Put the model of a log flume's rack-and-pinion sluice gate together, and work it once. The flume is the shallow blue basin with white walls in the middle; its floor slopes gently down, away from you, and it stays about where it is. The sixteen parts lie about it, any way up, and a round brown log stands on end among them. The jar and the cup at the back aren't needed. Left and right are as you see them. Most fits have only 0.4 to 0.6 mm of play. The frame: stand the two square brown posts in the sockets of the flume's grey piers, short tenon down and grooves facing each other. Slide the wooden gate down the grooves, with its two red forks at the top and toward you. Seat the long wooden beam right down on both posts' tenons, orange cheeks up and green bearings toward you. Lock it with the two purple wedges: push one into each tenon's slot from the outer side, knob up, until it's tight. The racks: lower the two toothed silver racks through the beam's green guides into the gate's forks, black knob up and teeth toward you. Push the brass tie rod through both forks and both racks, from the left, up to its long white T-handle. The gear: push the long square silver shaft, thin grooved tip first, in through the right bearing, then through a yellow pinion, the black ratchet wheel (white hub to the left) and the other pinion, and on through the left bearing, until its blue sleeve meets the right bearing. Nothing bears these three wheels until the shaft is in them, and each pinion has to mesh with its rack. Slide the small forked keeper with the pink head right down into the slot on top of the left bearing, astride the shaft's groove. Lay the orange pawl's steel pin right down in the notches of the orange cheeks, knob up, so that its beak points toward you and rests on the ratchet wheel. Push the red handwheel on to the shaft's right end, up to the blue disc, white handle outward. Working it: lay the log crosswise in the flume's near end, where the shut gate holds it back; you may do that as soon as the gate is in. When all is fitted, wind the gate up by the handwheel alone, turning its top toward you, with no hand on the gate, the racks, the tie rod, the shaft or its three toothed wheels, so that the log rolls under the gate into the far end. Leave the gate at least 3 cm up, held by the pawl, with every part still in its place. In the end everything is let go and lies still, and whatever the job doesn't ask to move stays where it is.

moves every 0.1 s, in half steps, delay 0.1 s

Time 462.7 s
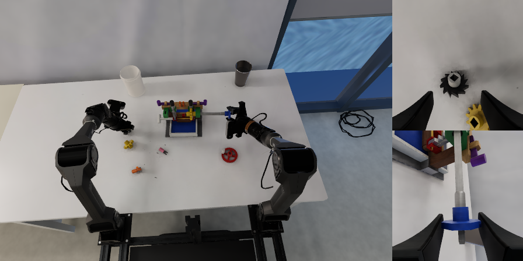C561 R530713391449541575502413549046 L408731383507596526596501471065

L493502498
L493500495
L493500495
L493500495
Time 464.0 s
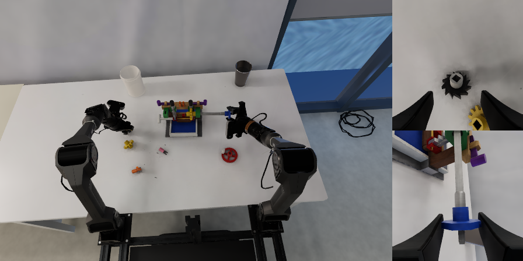C561 R530713391449541575502413549046 L407732383507596526596501471065

hold
L501516504
L502534509
L502548514
L505552517
L505544517
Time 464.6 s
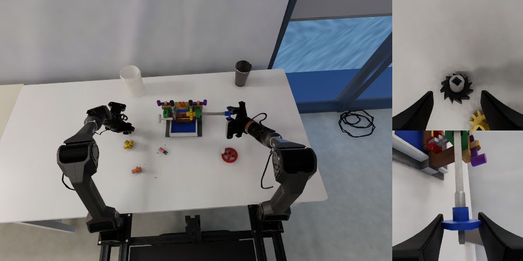C561 R530713391449542575502413549046 L407738384507597524596500472065

L506536516
L505522512
L505510509
L505504506
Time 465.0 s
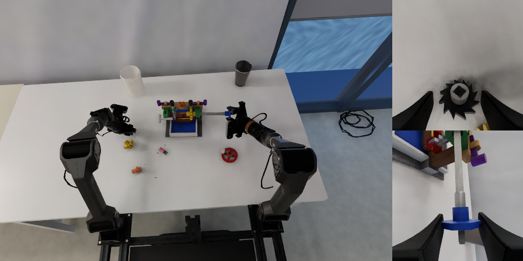C561 R530713391449542575502413549046 L407742385507597525596500472065

L505502506
L505502506
L504502504
L504502504501500501460
L501502501501500501460
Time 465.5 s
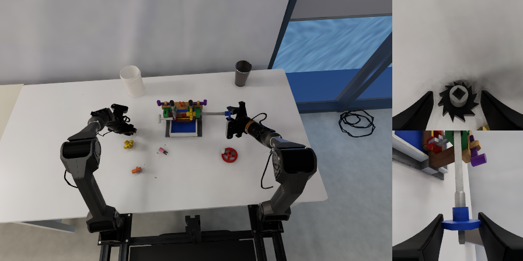C561 R530713391449542575502413549046 L407742386507596525596501471058

L501502501500500500460
L499500501500500500460
L499500499500500500460
L499500499500500500460
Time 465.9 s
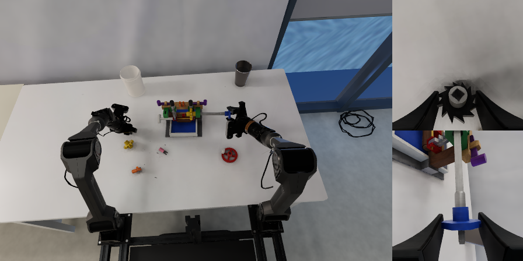C561 R530713391449542575502413549046 L408742386507596526596501471049

L499476499
L497454497
L497438497
L499426501
L496440504
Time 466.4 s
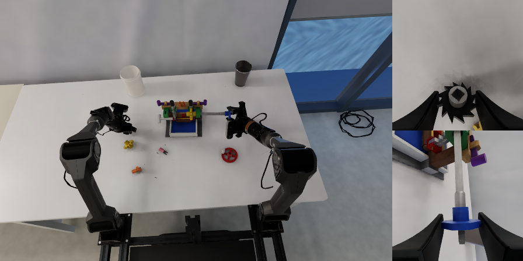C561 R530713391449542575502413549046 L408739385508597524595500470049

L496460504
L494474502
L494480502
L496480504
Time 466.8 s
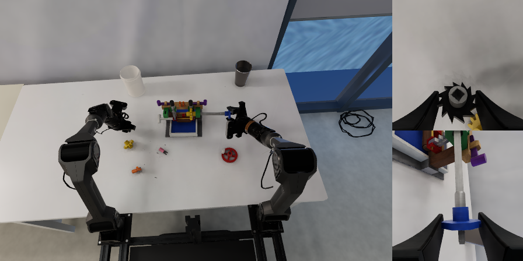C561 R530713391449542575502413549046 L408735385508597524595500470049

L496478504
L496482504
L496488504
L496494501
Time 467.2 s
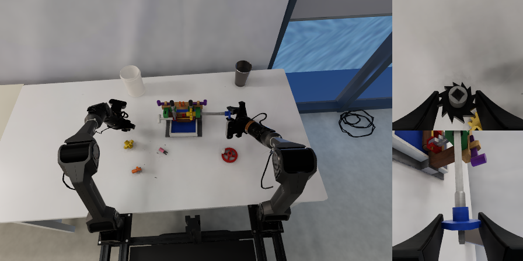C561 R530713391449542575502413549046 L408733386507596525596501470049

hold
hold
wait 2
L510474499
L519446497503502500490
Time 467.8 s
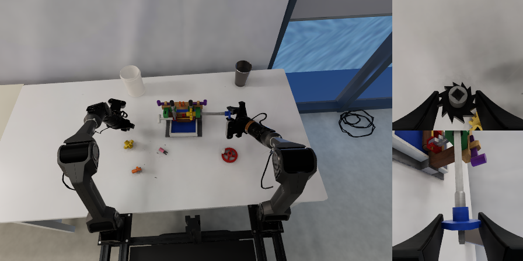C561 R530713391449542575502413549046 L408732386507596526596501471049

L572454482513506497490
L624478468523510493490
L651512444529512490490
L656532428532510488490
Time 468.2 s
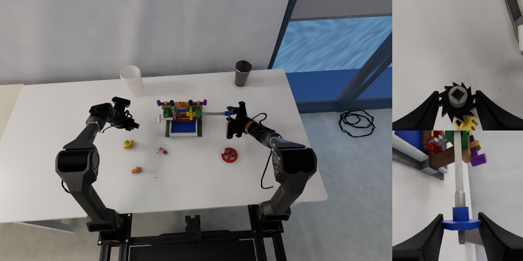C561 R530713391449542575502413549046 L422726380510593534594502466049

L644536415536508487490
L634534407539508484490
L634524413547510480490
L635516423551510479490
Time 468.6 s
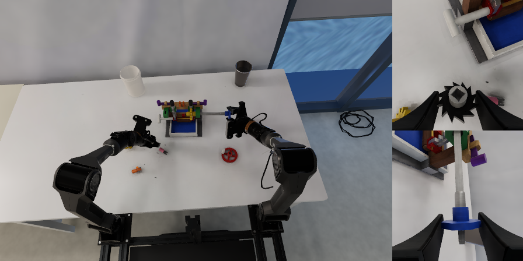C561 R530713391449542575502413549046 L446732364520584550591503459049

L648498456554512473490
L657484484556512469490
L649500493550512469490
L634526485544512471490
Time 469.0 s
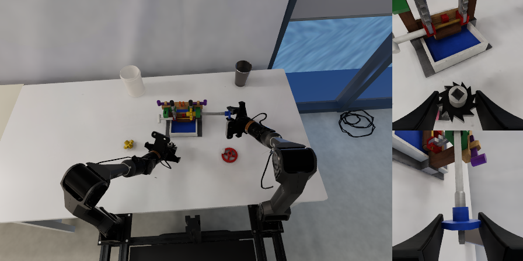C561 R530713391449542575502413549046 L469731359534565568588503453049

L577548485527506482490
L533554489512502489490
L503538495
L498524494
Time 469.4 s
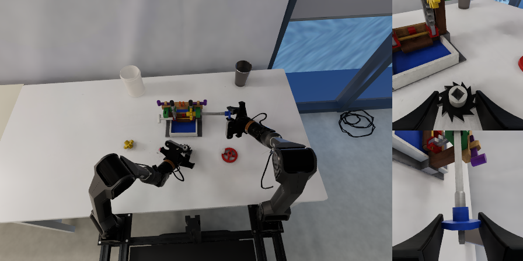C561 R530713391449542575502413549046 L482737357543551575586501450049

L496514493
L495510494
L495512494
L495512494
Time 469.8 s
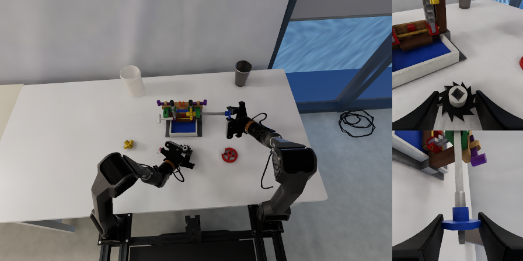C561 R530713391449542575502413549046 L482738357543550575587500450049

L496510496
L499506496
hold
hold
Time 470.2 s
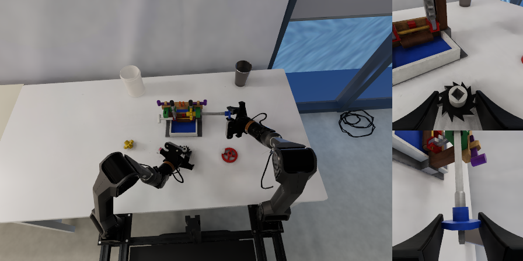C561 R530713391449542575502413549046 L482739357543551575587501450049

hold
hold
L500506500
L500512500
L501512499
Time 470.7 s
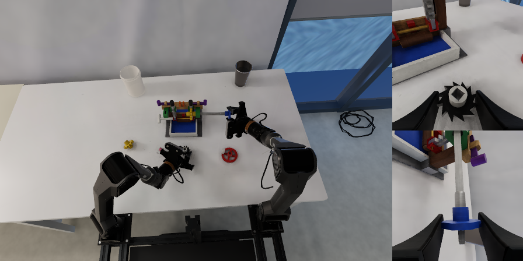C561 R530713391449542575502413549046 L482740357543551575586501450049

L501512499
L500510500
L500506500
hold
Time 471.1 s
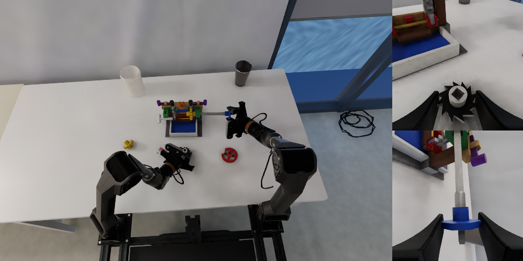C561 R530713391449542575502413549046 L482742356543551575586501450049

hold
hold
L500500500500500500514
L500500500500500500510
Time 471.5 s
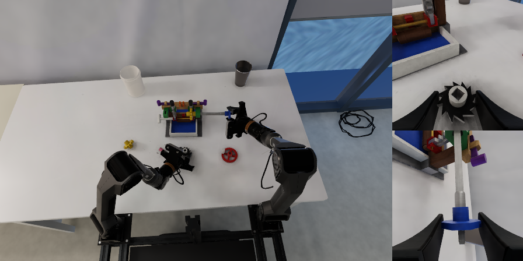C561 R530713391449542575501413549046 L482742357543550575586501450050

L500502500500500500508
hold
hold
hold
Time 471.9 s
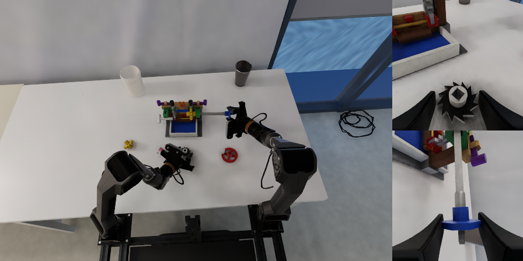C561 R530713391449542575501413549046 L482742357543550575586501450059

L491490487
L482478471
L477464462
L477454462501498499500
L488452487507482499500
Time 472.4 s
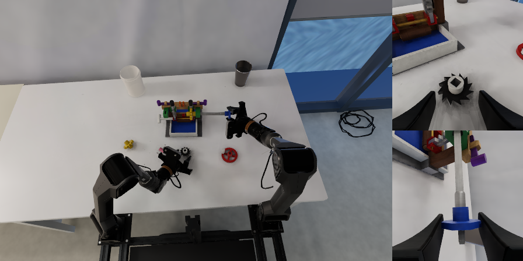C561 R530713391449542575501413549046 L480739351544551574586501449059

L500456506510470496500
L505466514510458496505
L509466516510454494505
L508478503506450495505
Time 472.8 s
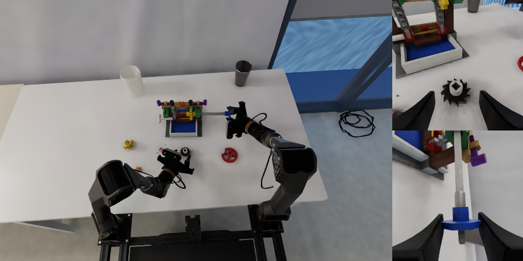C561 R530713391449542575501413549046 L480734351533547582593502462062

L505494490500450500500
L500506479494456502500
L497512476491466502500
L496512477493474501500
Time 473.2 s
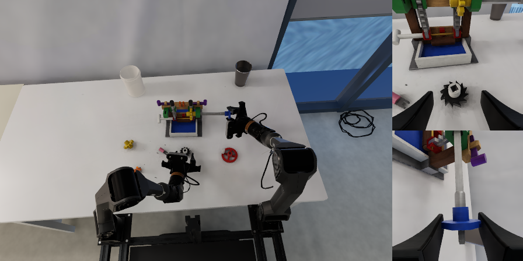C561 R530713391449542575501413549046 L481733348510546588599501489065

L498512483493480501500
L501508489496486501500
L501508499497490500500
L504508507497494500500
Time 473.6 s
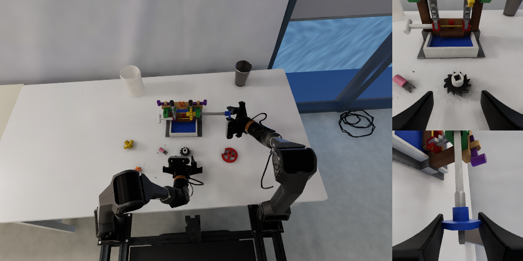C561 R530713391449542575501413549046 L481735346502549587600501497065

L505510512
L503510513497496500500
L504508510
L504504507
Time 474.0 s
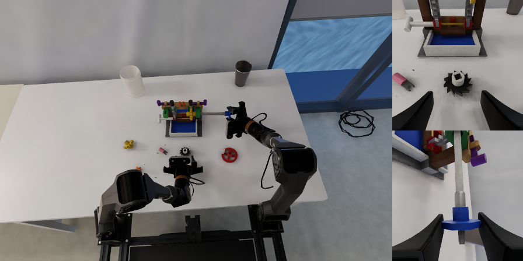C561 R530713391449542575501413549046 L481736347500549587600502499065

L504502504
L503502503
L503502503
L503502503
L504502502
L503502500
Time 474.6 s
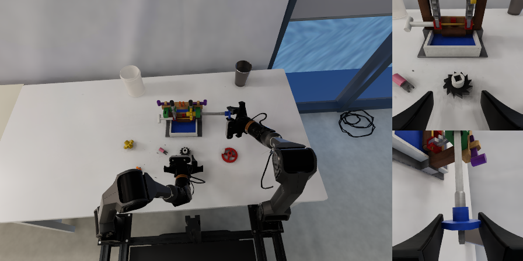C561 R530713391449542575501413549046 L481736347500549587600502499065

hold
hold
hold
hold
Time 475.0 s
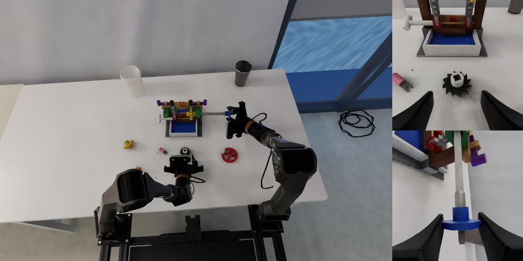C561 R530713391449542575501413549046 L481736347500550587600501500065

L500508516
L501516531501500499500
L503522543
L506524546
L506520540
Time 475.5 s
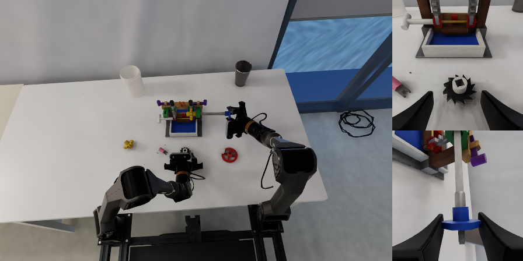C561 R530713391449542575501413549046 L480739352498550587600502500065

L505516533
L506508519
L506502510
L505500503
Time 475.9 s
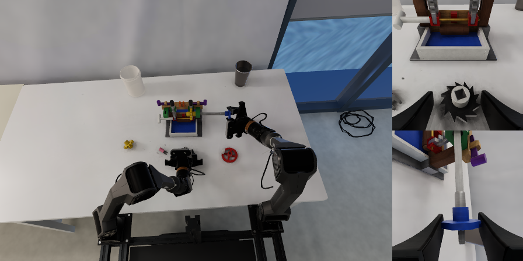C561 R530713391449542575501413549046 L480742357499550587600502500065

L504498502
L506498500
L504498502
L503498500501500499460
L503500500501500499460
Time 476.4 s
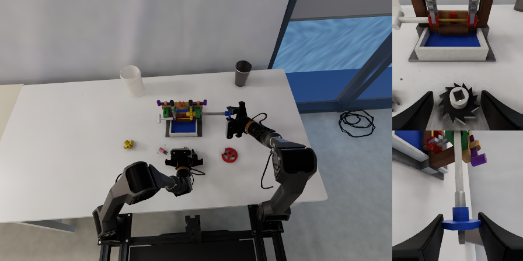C561 R530713391449542575501413549046 L481742357499550587600502500051

L501500499501500499460
L500500500503500500460
L500500500501500501460
L499500501501500501460
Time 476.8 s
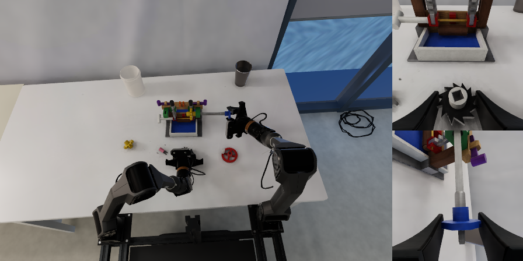C561 R530713391449542575501413549046 L481742357500549587600501500049

L497476500
L497454500
L497438500
L499434499
L497456497
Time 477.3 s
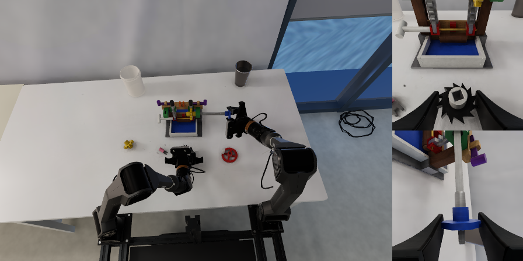C561 R530713391449542575501413549046 L481735358499548587600502500049

L500476497
L503488497
L503492497
L503490497
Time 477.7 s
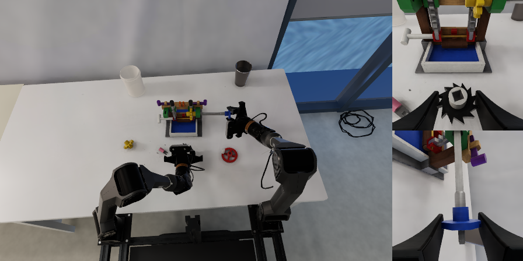C561 R530713391449542575501413549046 L480733358499549587600502500049

L503490497
L503492497
L501496499
hold
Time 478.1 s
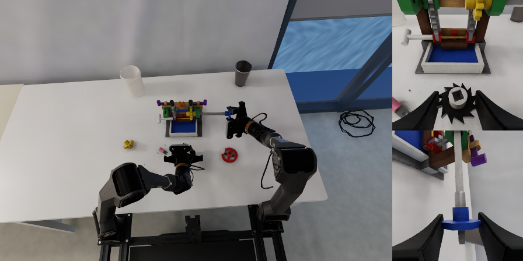C561 R530713391449542575501413549046 L481732358499549587600501500049

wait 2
L498472504501498499490
L497444508503498495490
L490428531511492474490
L484424551521486454490
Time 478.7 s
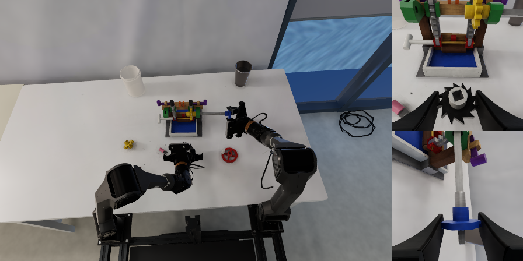C561 R530713391449542575501413549046 L481727358500548588600499500049

L481436563525484438490
L481444563528486432490
L483454556525492429490
L483458550521496428490
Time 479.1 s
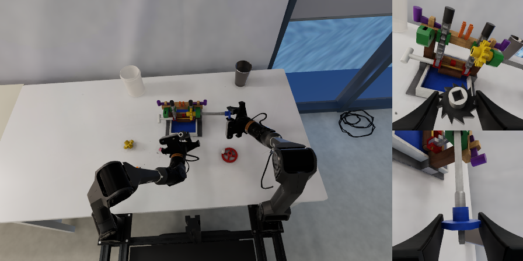C561 R530713391449542575501413549046 L479717367507536593594466506049

L489464542517502426490
L492468536511506426490
L497474527506510425490
L500480521500512425490
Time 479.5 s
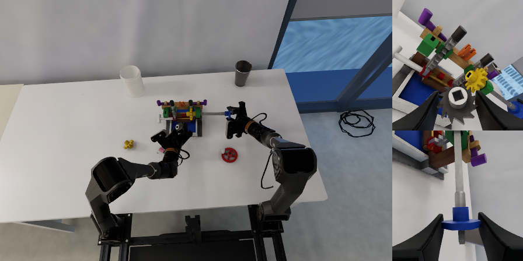C561 R530713391449542575501413549046 L478712374519524595573431503049

L502486514493516426490
L504492510489518427490
L505498506482520428490
L507502502477520429490
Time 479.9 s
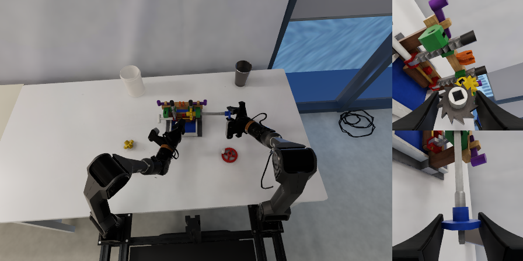C561 R530713391449542575501413549046 L478711377534518592538408504049

L508508512474520438490
L506512524472520445490
L503512537481514466490
L502510544490508482490
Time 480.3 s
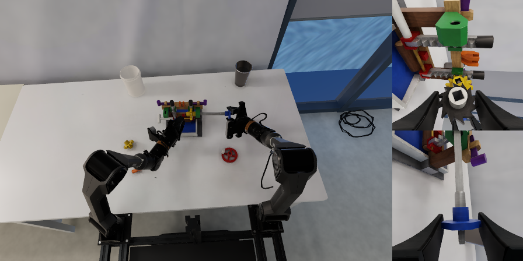C561 R530713391449542575501413549046 L479711379548516586506401515049

L502508530496502496490
L499510517
L498512507
L498512504
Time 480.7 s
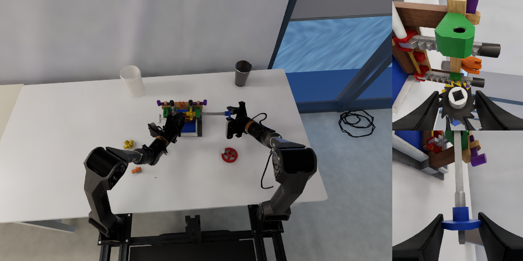C561 R530713391449542575501413549046 L479710383550515585501401517049

L498512504
L498510504
L498508504
L500502503
